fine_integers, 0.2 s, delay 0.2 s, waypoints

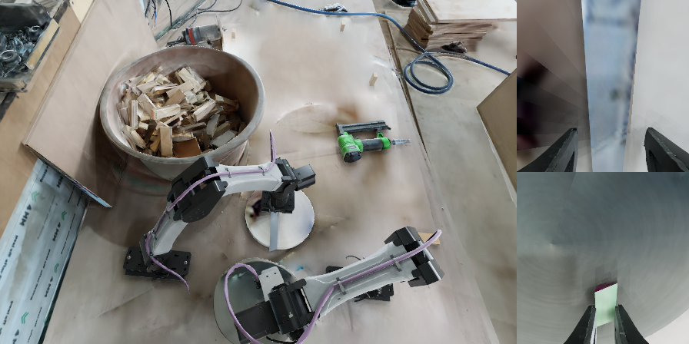R -118 -57 157, 1 1 -100, 42 -91 0, 12. L 203 -43 37, 0 0 -100, 2 -100 0, 44. Camera -159 4 937, 49 2 -87, 9 -100 2
-11829,-5689,15724,-30641,-6705,-232,1187,20274,-4279,3732,-31387,-391,47,4410

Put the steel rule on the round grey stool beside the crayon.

-11726,-5791,15222,-30707,-6726,-263,0,19792,-3975,2853,-31308,-440,132,4534
